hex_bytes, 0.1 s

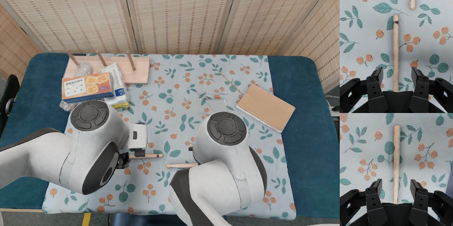R 94 649 109, -1 100 0, 4 0 -100, 50. L -153 650 138, 0 100 0, 4 0 -100, 50. Camera 766, -1 92 40, 100 1 0

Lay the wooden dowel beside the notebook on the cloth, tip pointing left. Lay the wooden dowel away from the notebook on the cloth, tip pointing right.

8008008008008008006A38037FF7FA8008008006A5
